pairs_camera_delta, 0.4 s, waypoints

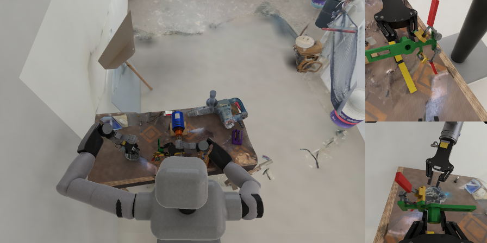R -124 176 1218, -97 12 21, -4 -93 36, 22. L -283 185 1249, 54 54 64, -31 84 -44, 20. Camera 1292, -3 -52 -85

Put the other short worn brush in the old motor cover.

R: position x=+0 y=+0 z=+0 rotation rx=-0.5 ry=-0.1 rz=+0.4 grip=-22 | L: position x=+28 y=-3 z=-36 rotation rx=-17.8 ry=+0.7 rz=-29.2 grip=+1
